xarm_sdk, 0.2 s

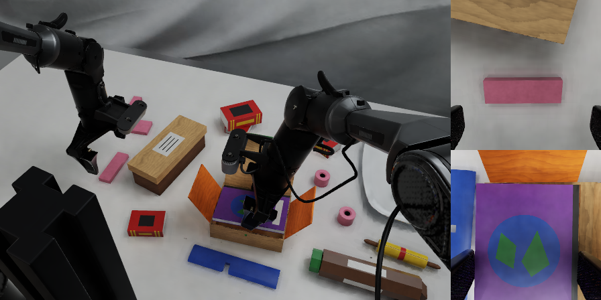R 296 -2 71, -10 29 -95, 99 8 -8, 80. L 335 318 60, -2 1 -100, -100 0 2, 100. Camera -100 -86 616, 66 23 -72, 32 -95 0
right.set_servo_cartesian([295.7, -2.4, 71.3, -174.9, -17.5, 92.8])
right.set_gripper_position(679)
left.set_servo_cartesian([334.5, 317.7, 59.7, 179.1, 0.4, -90.1])
left.set_gripper_position(850)

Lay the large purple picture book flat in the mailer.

right.set_servo_cartesian([298.2, -3.2, 61.8, -175.5, -18.3, 92.6])
right.set_gripper_position(586)
left.set_servo_cartesian([334.5, 317.7, 59.6, 179.1, 0.4, -90.1])
